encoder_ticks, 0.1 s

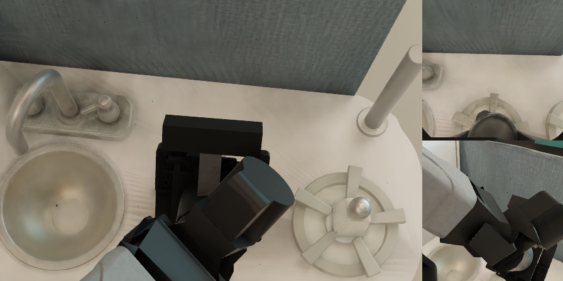R joints -44 60 18 -13 -28 -34, 195 -106 69, 69 -1 -72, -2 -100 0, 61. Camera 13 -119 823, 32 2 -95, 7 -100 0
1549,2726,2251,1898,1728,1662,61

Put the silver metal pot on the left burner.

1550,2723,2247,1889,1723,1663,53
